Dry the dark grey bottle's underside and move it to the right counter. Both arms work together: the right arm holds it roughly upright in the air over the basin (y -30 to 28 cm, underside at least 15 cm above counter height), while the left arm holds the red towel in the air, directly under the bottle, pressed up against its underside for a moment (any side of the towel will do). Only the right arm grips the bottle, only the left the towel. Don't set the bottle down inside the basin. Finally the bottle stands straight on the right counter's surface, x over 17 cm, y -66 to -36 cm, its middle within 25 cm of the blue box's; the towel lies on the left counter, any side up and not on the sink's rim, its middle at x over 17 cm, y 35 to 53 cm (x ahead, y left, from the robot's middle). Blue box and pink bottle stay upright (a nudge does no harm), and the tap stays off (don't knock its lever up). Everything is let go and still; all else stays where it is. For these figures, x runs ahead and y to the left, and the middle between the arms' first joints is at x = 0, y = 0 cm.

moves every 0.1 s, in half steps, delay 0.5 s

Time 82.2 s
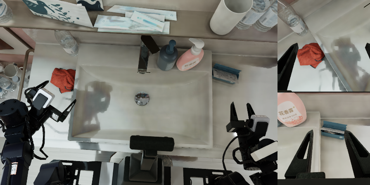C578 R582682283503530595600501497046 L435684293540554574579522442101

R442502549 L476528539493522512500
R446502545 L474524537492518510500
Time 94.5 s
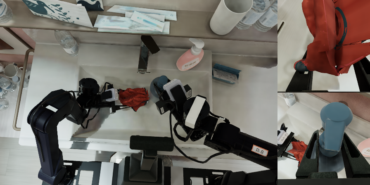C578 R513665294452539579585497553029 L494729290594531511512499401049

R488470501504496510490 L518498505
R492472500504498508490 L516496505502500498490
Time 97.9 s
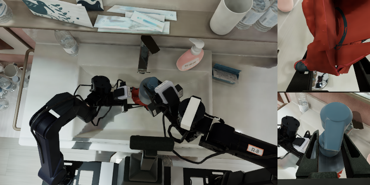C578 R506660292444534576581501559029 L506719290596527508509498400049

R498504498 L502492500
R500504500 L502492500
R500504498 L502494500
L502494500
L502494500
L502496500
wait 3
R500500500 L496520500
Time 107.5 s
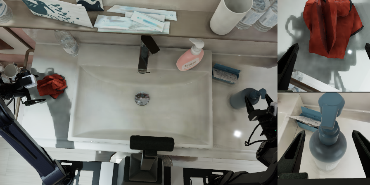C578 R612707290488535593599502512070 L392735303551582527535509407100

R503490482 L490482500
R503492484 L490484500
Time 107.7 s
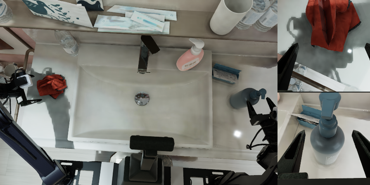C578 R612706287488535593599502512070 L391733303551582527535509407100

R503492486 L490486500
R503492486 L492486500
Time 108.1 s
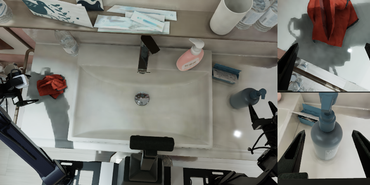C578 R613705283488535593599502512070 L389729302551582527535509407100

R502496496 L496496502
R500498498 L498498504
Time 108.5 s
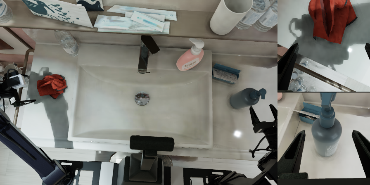C578 R613704280488535593599502512070 L387726301551582527535509407100

hold
hold
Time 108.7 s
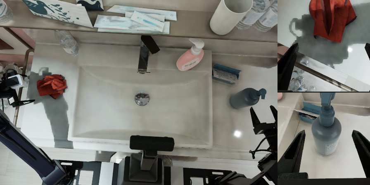C578 R613704280489535593599502511070 L387726301551582528535510407100

hold
hold
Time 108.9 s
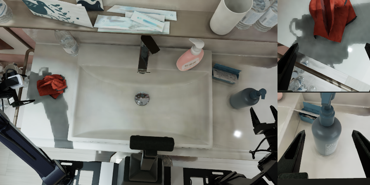C578 R613704279489535593599502511070 L387726301550582528535510407100

hold
hold
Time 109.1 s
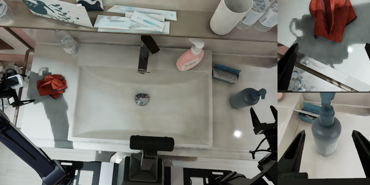C578 R613704279489535593599502511070 L387726301551582528535510407100

hold
hold
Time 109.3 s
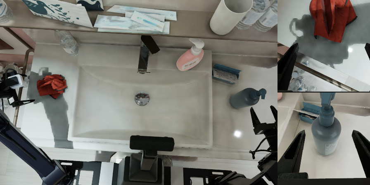C578 R613703279489535593599502511070 L387726301551582528535510407100

hold
hold
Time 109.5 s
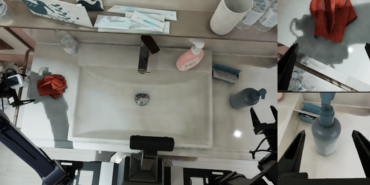C578 R613703279489535593599501511070 L387726301551582528535510407100

hold
hold
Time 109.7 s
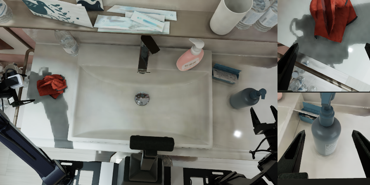C578 R613703279489535593599501511070 L387726301551582528535510407100

done
